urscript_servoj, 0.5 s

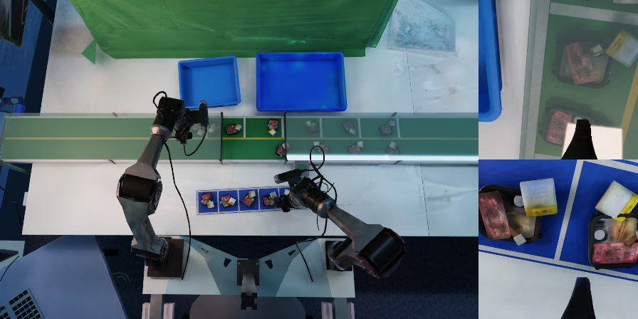R joints 42 82 -39 0 52 25, 159 -154 59, -1 -1 -100, 30 -96 1, 54. L joints -12 112 -89 0 67 71, 399 218 95, 6 -1 -100, -99 -12 -6, 51. Camera 13 2 1231, 24 3 -97, 2 -100 -2
servoj([0.7373, 1.4264, -0.6876, -0.0013, 0.8991, 0.4441]) # right
rq_move(118) # right
servoj([-0.2088, 1.9634, -1.5556, -0.0013, 1.1706, 1.2465]) # left
rq_move(125) # left

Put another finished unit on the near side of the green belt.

servoj([0.7233, 1.4985, -0.6713, 0.0053, 0.8089, 0.4251]) # right
rq_move(119) # right
servoj([-0.2059, 1.9634, -1.5556, -0.0013, 1.1746, 1.2508]) # left
rq_move(124) # left
